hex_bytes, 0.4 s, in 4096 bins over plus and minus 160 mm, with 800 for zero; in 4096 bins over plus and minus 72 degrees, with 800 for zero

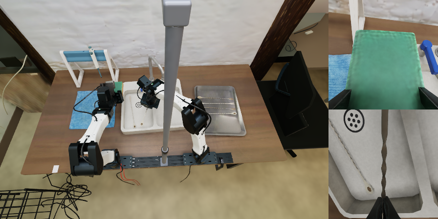R -92 851 480, -25 96 8, 93 26 -24, 4. L -279 795 547, 3 50 86, 99 -16 5, 57. Camera 999, 1 88 48, 100 -1 0

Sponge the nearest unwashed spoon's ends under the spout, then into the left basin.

98B42E9738FB718617FFF8584ED7C68608167B2D48
